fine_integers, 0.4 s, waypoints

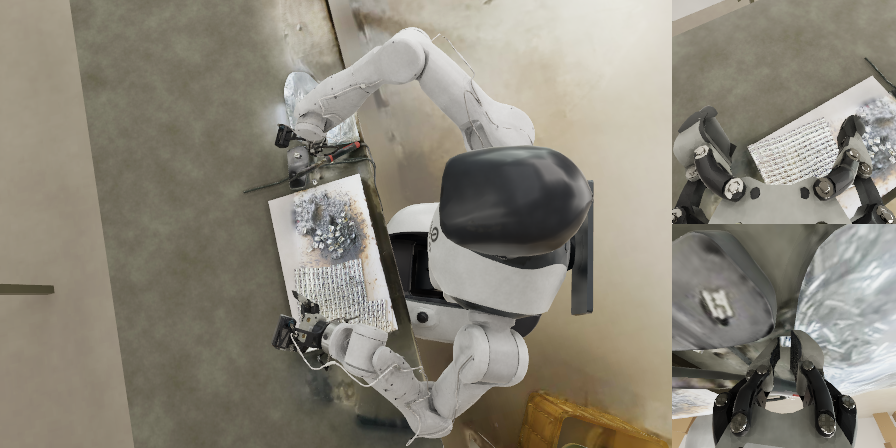R 454 -307 12, 0 0 -100, -9 -100 0, 11. L 456 232 269, 82 -15 -56, -16 -99 2, 120. Camera 326 157 1356, 3 -16 -99, -99 -12 -1
45447,-30677,1153,-31367,1344,-38,1115,45644,23176,26858,26809,-2041,14245,12020

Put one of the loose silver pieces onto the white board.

45445,-30680,1152,-31344,1341,-81,832,45117,24261,26345,26973,-2066,13943,12020
